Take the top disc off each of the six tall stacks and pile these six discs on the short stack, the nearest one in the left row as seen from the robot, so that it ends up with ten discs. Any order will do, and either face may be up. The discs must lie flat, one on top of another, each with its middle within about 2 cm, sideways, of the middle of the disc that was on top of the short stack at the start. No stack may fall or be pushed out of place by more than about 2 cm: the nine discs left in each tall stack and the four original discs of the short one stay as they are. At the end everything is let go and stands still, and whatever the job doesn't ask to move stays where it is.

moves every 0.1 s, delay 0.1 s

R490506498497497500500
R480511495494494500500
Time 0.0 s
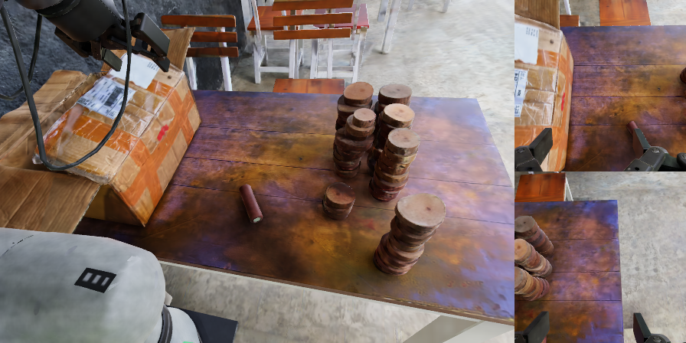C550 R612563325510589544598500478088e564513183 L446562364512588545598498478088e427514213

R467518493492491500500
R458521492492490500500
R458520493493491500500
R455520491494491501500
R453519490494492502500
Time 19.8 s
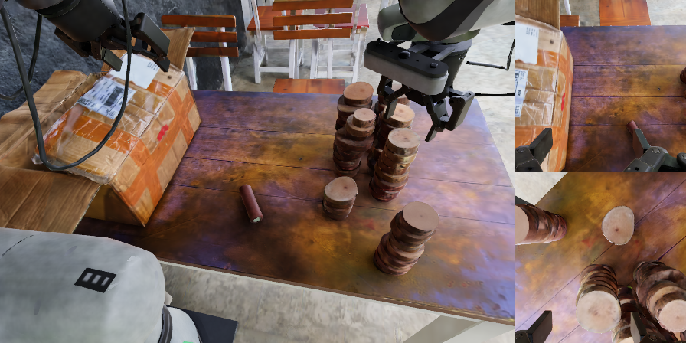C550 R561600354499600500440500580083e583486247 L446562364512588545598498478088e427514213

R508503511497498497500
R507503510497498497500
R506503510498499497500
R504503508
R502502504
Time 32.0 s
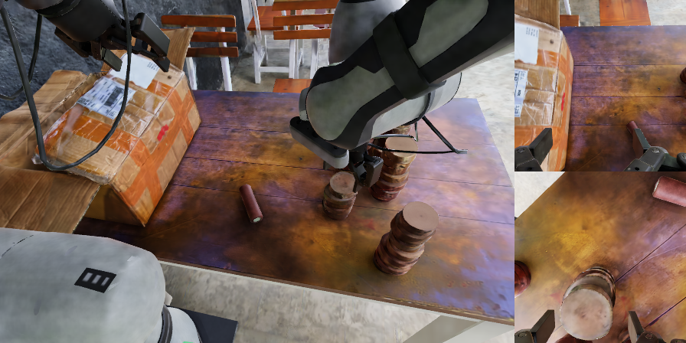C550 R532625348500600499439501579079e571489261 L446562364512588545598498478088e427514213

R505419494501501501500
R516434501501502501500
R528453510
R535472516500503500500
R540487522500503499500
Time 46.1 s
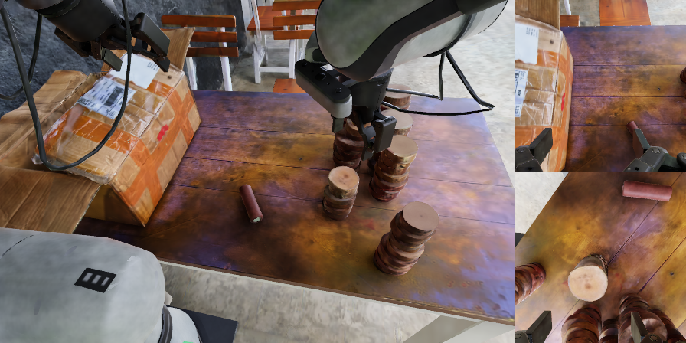C550 R535603351499600502457498590084e577487251 L446562364512588545598498478088e427514213

R533496537497514499500
R531500539497514499500
R528502541497514499500
R527501543497514499494
R527500543497514500494
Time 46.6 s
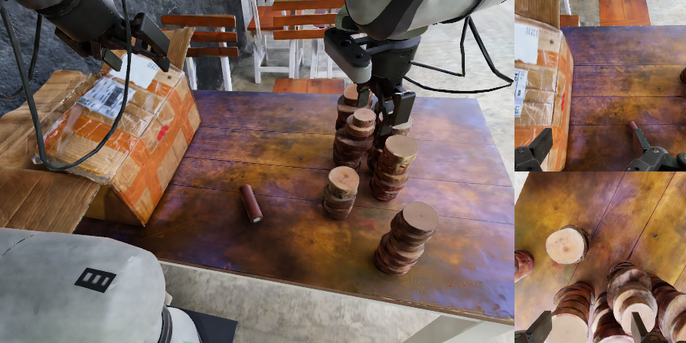C550 R548601364500600503475497597084e577487256 L446562364512588545598498478088e427514213

R528499543497514500495
R528499543497515500500
R527499542497515501500
R525499541497514501500
R515500530497510502500
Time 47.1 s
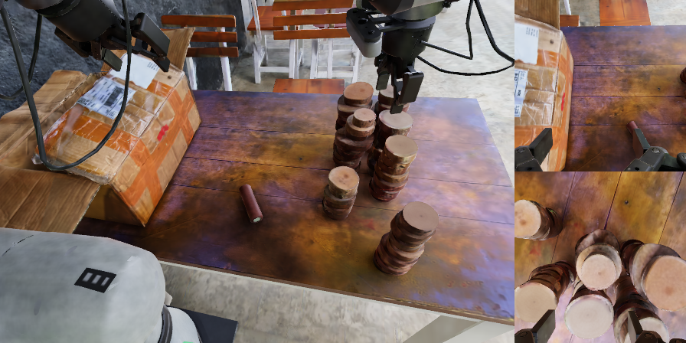C550 R560601379502600503493497600078e575490267 L446562364512588545598498478088e427514213

R512500527497510502500
R509499524497510503500
R509498523497511504500
R508498521497510504500
R506498517497508504500
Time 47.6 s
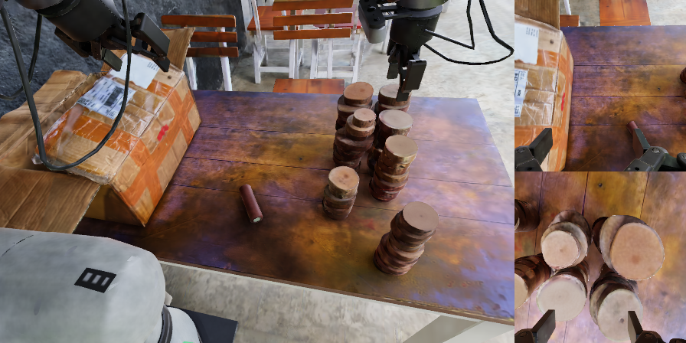C550 R567601389503600503506497600078e574493275 L446562364512588545598498478088e427514213

R503499515497508504500
R501499512497508504500
R501499511497508504500
R501498511498508504500
R501498511498508504500
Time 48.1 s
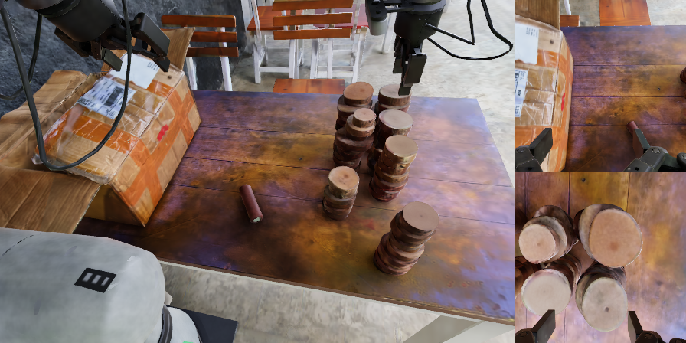C550 R570602393504600502515497599078e574495279 L446562364512588545598498478088e427514213

R501498511498508504500
R499499508497506505500
R497499506497504505500
R496499504497502505500
R496499503498501504500
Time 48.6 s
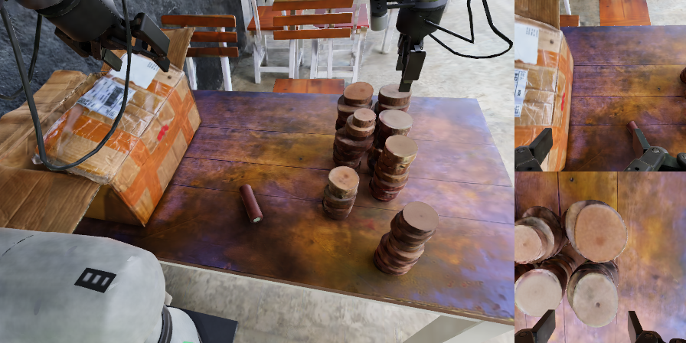C550 R571602395504600502521497598078e574496281 L446562364512588545598498478088e427514213

R495499502498501504500
R495498502498501504500
R497499502498501504500
R498499502
R499500502
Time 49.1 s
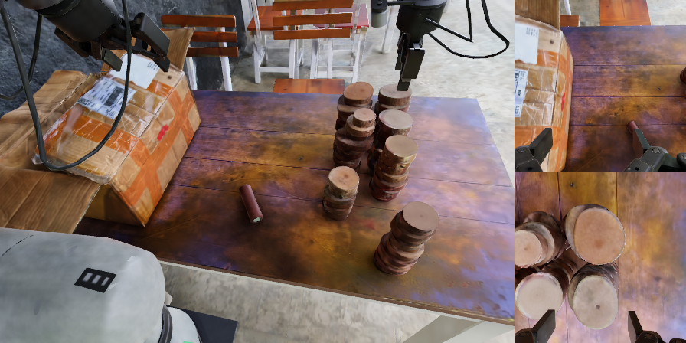C550 R571601396500600500523500597078e574496282 L446562364512588545598498478088e427514213

hold
hold
hold
hold
hold
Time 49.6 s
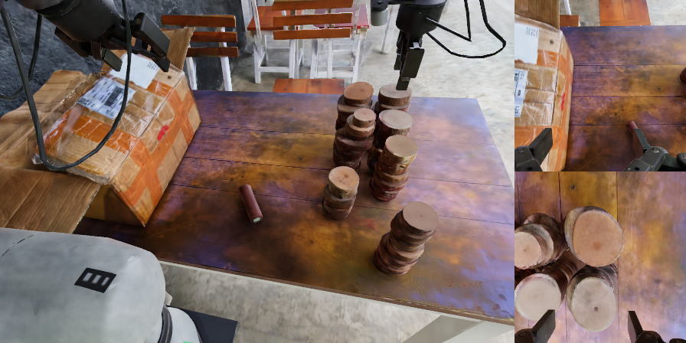C550 R570601396500600500522500598078e574497283 L446562364512588545598498478088e427514213

hold
R501508499500500499500
R501516499
R501522499500500498500
R501526500
R501524501
R502521500
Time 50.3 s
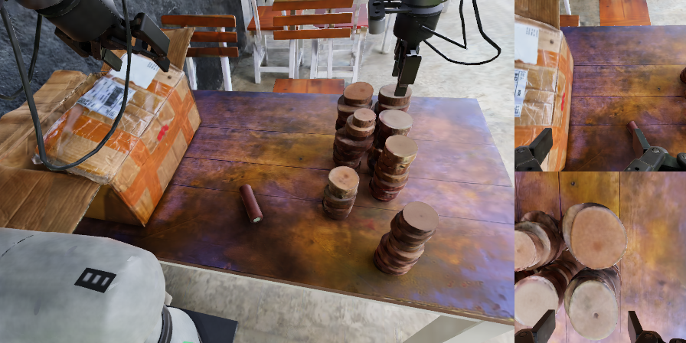C550 R570607396500600498522502598078e574498285 L446562364512588545598498478088e427514213

R502513500
R501507499
R501503499
R501502499
R501502499
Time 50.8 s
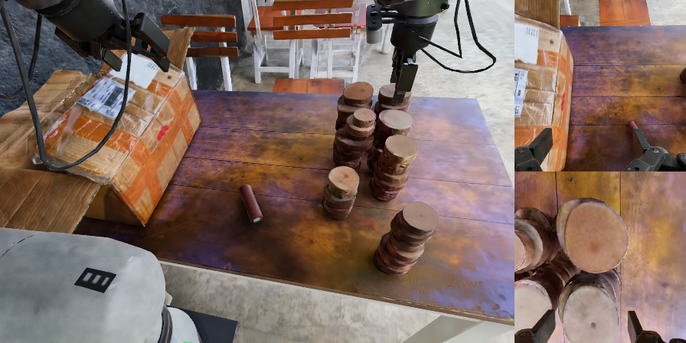C550 R570610396501600498522502598078e573499286 L446562364512588545598498478088e427514213

R501502499
R501502498502500499460
R501501497501500499460
R501499497501500499460
R501497497501500499460
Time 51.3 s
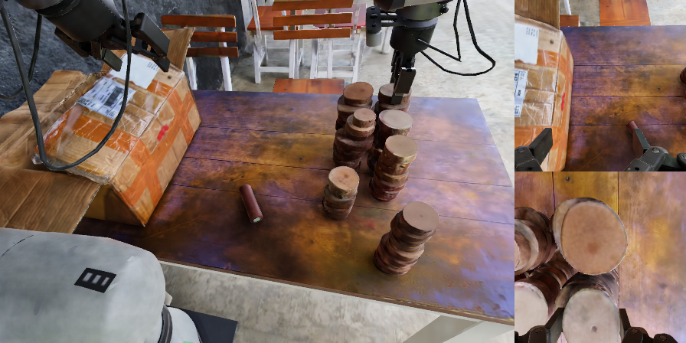C550 R570611397501600500522500598059e573499286 L446562364512588545598498478088e427514213

R501497497500500499460
R502497497500500499460
R502497498500500499460
R501497499
R501498499
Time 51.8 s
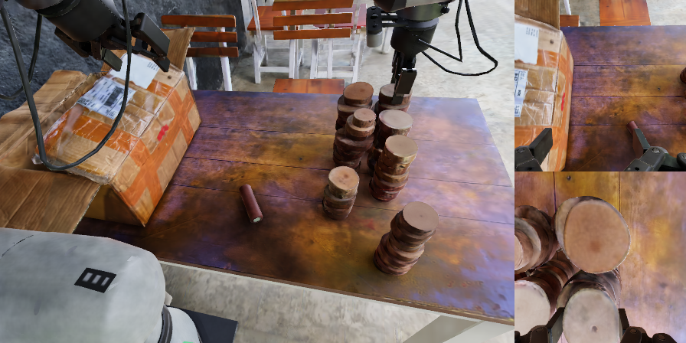C550 R570611396501600500521500598059e574499285 L446562364512588545598498478088e427514213

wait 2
R500498500
R500496500
R500490500
R500484500
R499477500
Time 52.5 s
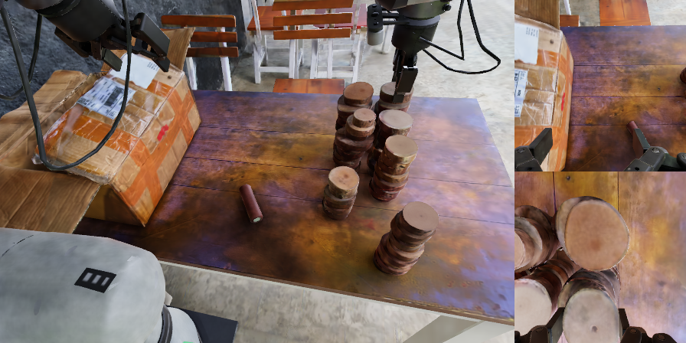C550 R571609396501600501522499598059e574498284 L446562364512588545598498478088e427514213

R499472500
R499478501
R500485502
R500494502
R500499503
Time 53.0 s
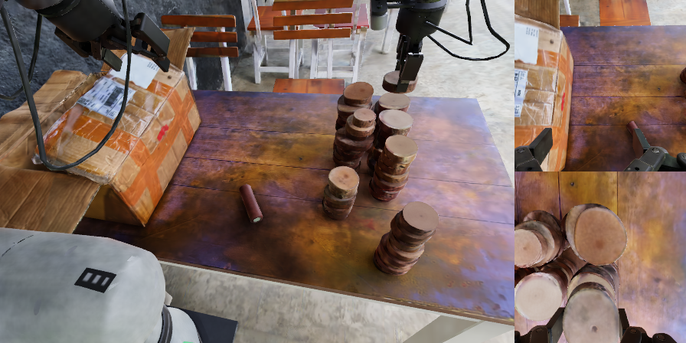C550 R570602395501600501522498598059e574496281 L446562364512588545598498478088e427514213

R500500503
R500500503
R500500504
R500500505
R500502505
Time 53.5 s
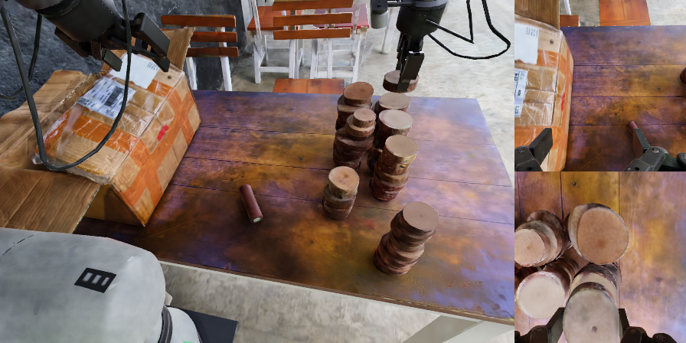C550 R570601395501600500522499598059e574496281 L446562364512588545598498478088e427514213

R500503505
R500504504
R500503503
R500502501
hold
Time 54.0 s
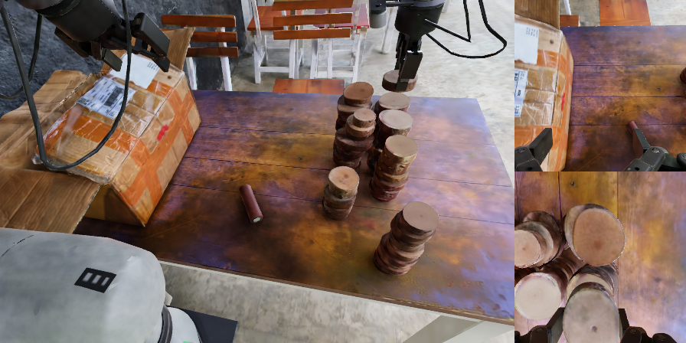C550 R570602396502600500522500598059e574497282 L446562364512588545598498478088e427514213

hold
R500498499
R500498499
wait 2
R500499498
R500499498
hold
R492499489
R484499479
R476499467
R472498457
R472497454
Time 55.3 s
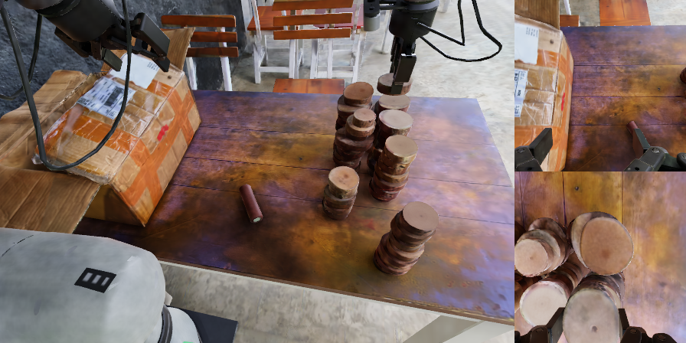C550 R566602393501600499522501598059e574496281 L446562364512588545598498478088e427514213

R472497453
R472498454
R472500454
R472500454
R472501454503500501490
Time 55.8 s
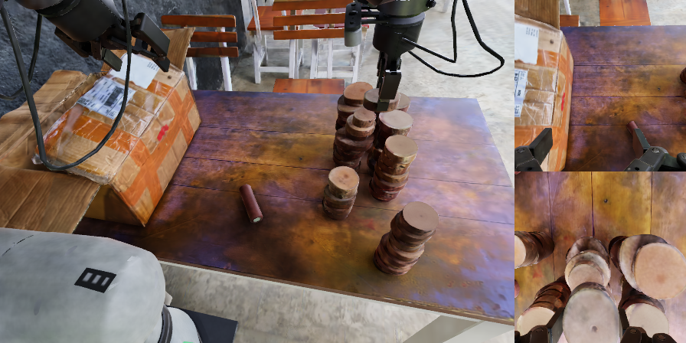C550 R554602376502600497522502598059e574491269 L446562364512588545598498478088e427514213

R473500455503500501490
R473500455503500501490
R472500455503500501490
R472500456503499501490
R472502456503499501490
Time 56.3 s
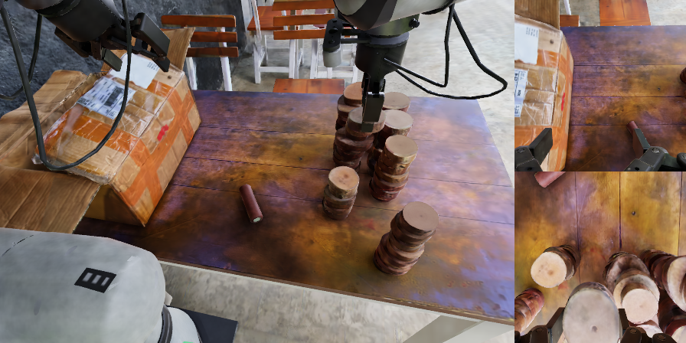C550 R542602362501600497522502597059e575488259 L446562364512588545598498478088e427514213

R472504456503500501490
R476504461503500501490
R481516468503500502490
R486524475503500502490
R491525482503500502490
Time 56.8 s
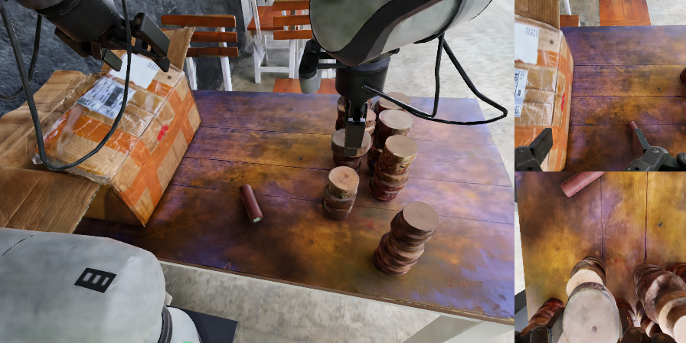C550 R534605349502600498522501598059e575487252 L446562364512588545598498478088e427514213

R495526487502500502490
R496524492
R496523496
R496519498
R495519499
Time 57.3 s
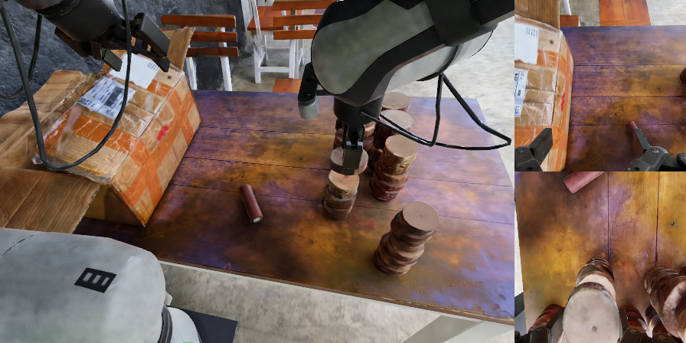C550 R533612346501600499521501598059e575487252 L446562364512588545598498478088e427514213

R495518500
R495518500
R495517500
R495514500
R495514500
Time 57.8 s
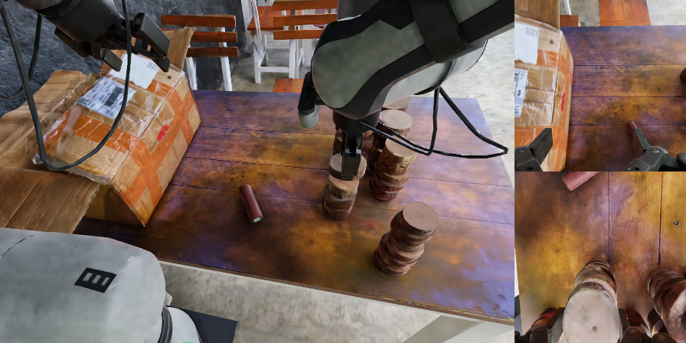C550 R533616346501600499521501598059e574487254 L446562364512588545598498478088e427514213

R496515500
R496513499
R496511499
R496509499
R496507500
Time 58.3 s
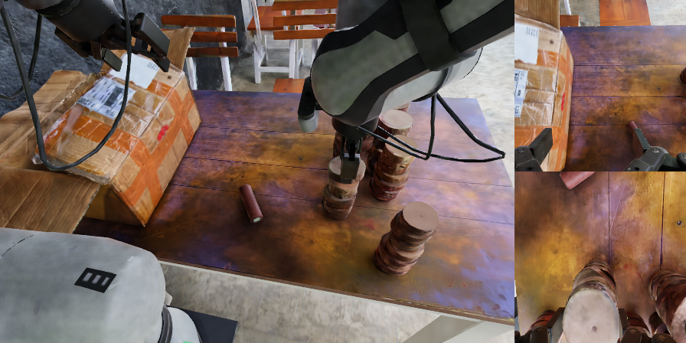C550 R533618346501600499521501598059e573487256 L446562364512588545598498478088e427514213

R496507500
R496506499501501501520
R496506499501501501520
R497504499501500501520
R499502499500500501513
